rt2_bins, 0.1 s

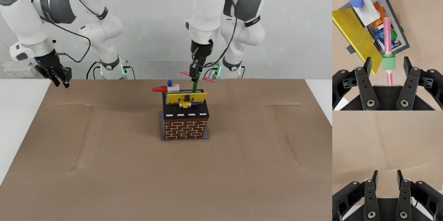R 484 -462 295, 0 -1 -100, -22 -98 1, 40. L 470 88 335, -2 1 -100, -90 43 2, 60. Camera 1058 -40 876, -60 1 -80, 0 100 1

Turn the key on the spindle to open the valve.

0 128 128 128 128 128 128 139 128 128 129 128 128 128 81
